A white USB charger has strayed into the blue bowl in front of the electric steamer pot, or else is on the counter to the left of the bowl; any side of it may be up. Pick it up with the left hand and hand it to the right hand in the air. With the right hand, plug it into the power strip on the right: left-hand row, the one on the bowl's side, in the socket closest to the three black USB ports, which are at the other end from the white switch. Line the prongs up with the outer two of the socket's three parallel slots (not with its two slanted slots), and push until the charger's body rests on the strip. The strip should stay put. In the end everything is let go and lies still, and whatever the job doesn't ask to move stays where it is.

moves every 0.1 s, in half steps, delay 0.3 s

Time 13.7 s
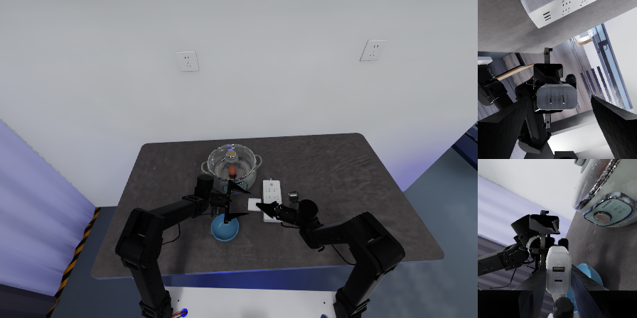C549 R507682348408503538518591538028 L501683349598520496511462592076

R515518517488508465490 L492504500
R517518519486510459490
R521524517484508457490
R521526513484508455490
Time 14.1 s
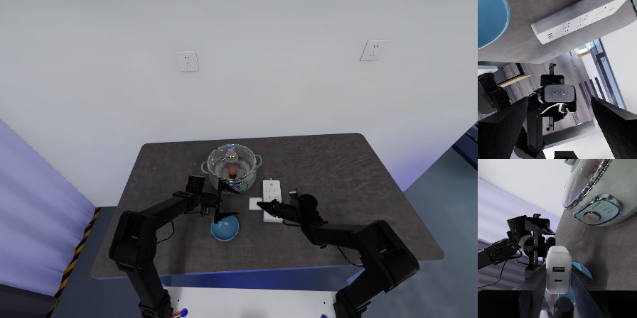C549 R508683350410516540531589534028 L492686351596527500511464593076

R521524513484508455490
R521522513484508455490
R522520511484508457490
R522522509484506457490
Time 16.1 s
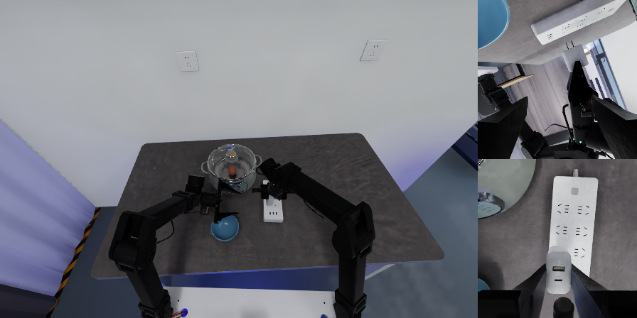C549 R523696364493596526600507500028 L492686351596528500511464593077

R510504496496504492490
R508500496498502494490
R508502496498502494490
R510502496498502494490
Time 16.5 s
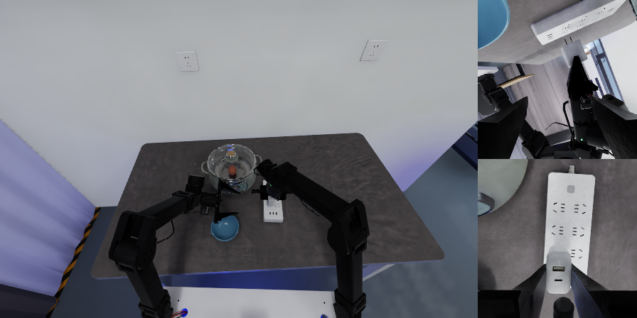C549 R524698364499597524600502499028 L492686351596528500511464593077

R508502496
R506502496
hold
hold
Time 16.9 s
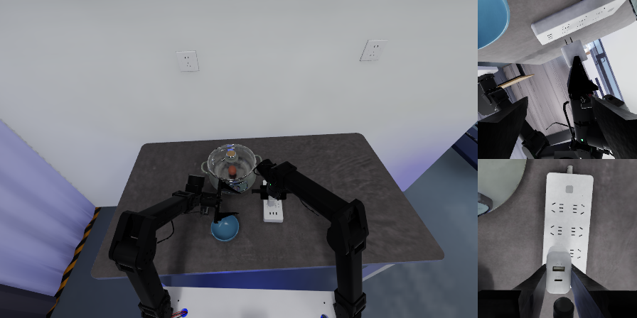C549 R525698364500597524600500499028 L492686351596528500511464593077

hold
hold
hold
R500506502
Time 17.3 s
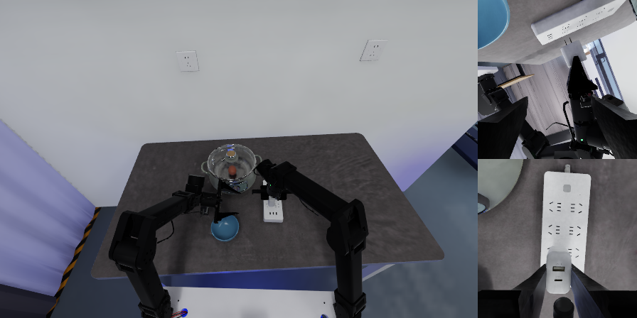C549 R525698364501597523600499498028 L492686351596528500511464593077

R498512504502502502490
R498518506
R498516508
R498514508504502502490
R498516508
R500510506
R500502506
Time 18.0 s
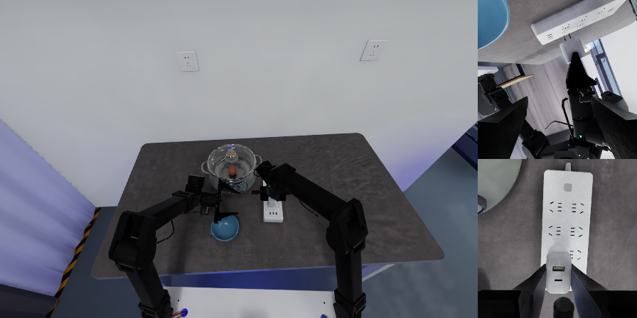C549 R525700364501597524600499498028 L492686351596528500511464593077

hold
hold
hold
R502506502500502500490
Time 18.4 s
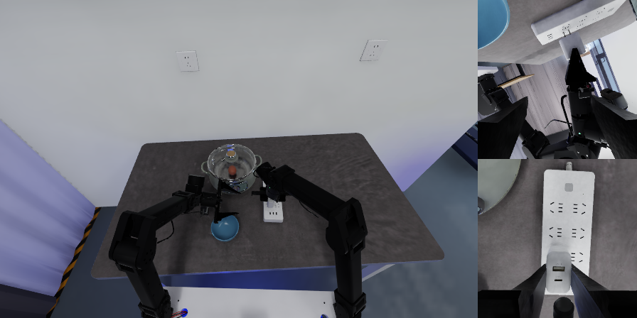C549 R524702365501597525600500497028 L492686351596528500511464593077

R502510502
R502512500
R502512500
R502508502
R500508504
R500510506
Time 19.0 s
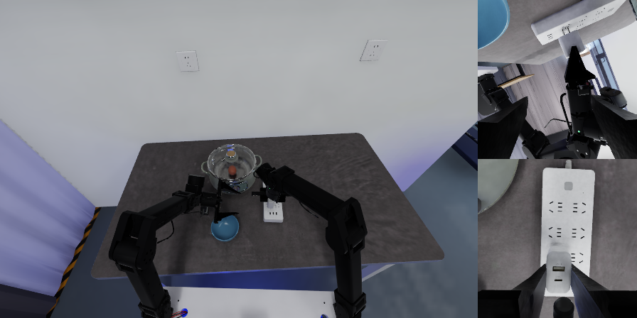C549 R525703365501597525600500497028 L492686351596528500511464593077

R502512506
R502516504
R500522504
R498516500
R498512500
R498514500
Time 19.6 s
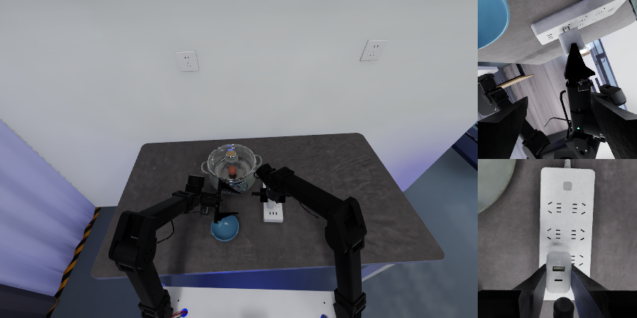C549 R525705365501597525600500496028 L492686351596528500511464593077

R498512500
R498508500
R498508498
R498508498
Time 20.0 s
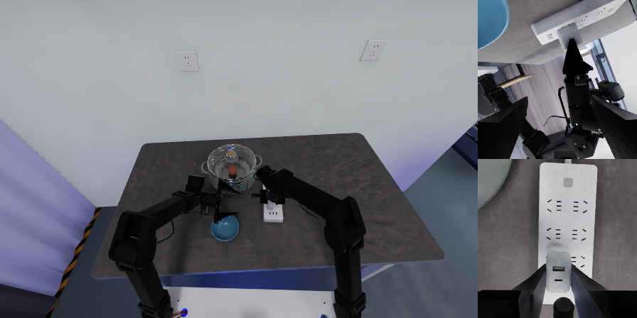C549 R525708365501597525600500496028 L492686351596528500511464593077

R498508498
R498508498
R498506498
R498506498
R498506498
R498506498500500500534
R498506498500500500534
R498504498498500500527
R498496500500500500508
hold
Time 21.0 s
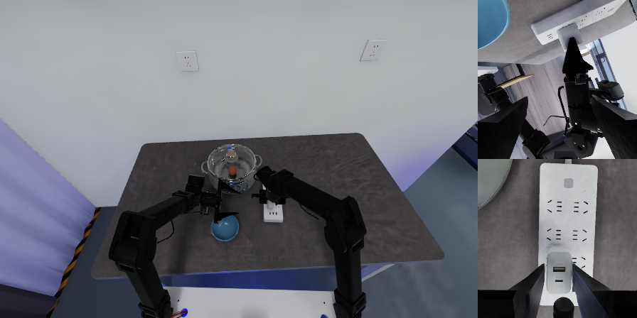C549 R525708365501597526600500496033 L492686351596528500511464593077

hold
hold
R500468496
R500438492
R501406486
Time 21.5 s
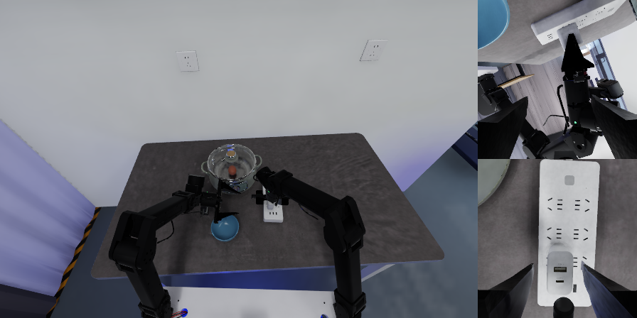C549 R525709365501597525600499496060 L492686351596528500511464593077

R503394482
R505434484
R507480488
R506504494
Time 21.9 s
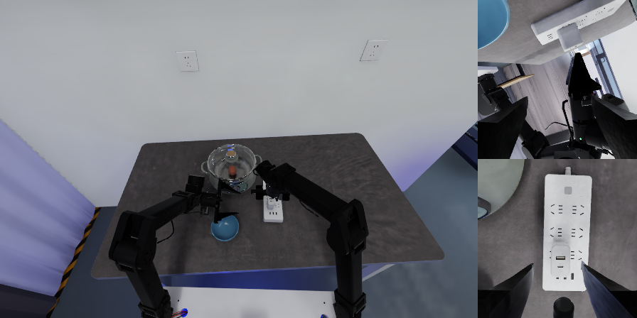C549 R524696364500597526600501496060 L492686351596528500511464593077

R504504498
R502504498
R502504500
R502504500
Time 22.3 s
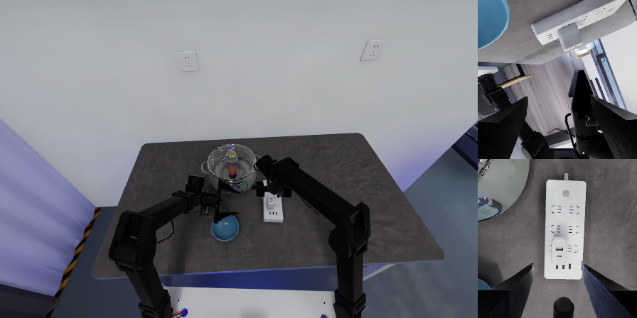C549 R524690363501597525600500496060 L492686351596528500511464593077

hold
hold
hold
hold
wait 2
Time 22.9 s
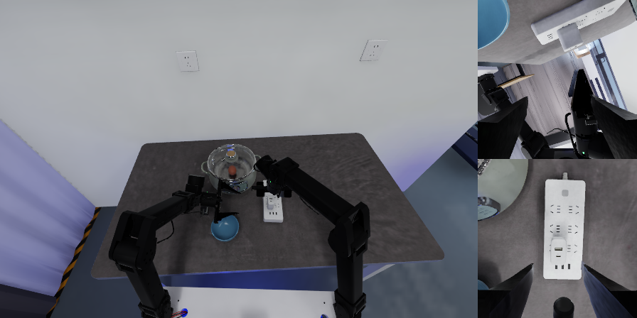C549 R524690363501597525600500496060 L492686351596528500511464593077

hold
hold
hold
hold
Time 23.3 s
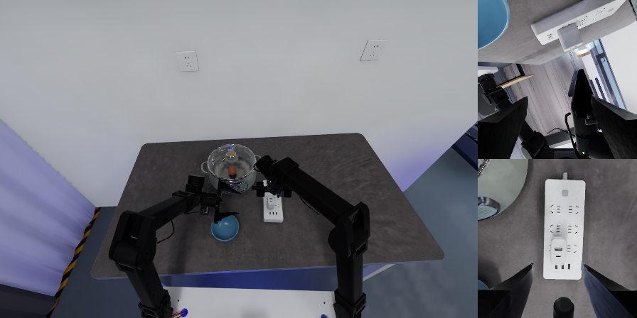C549 R524690363501597525600500496060 L492686351596528500511464593077

hold
hold
hold
hold
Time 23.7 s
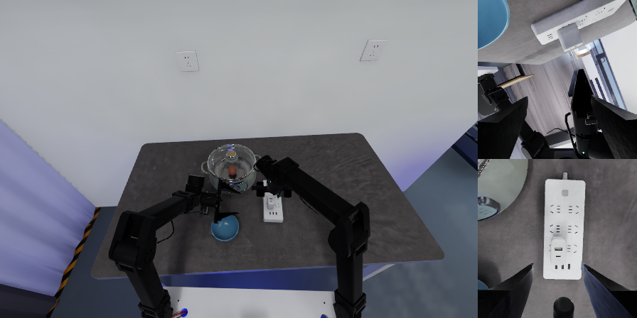C549 R524690363501597525600500496060 L492686351596528500511464593077

done
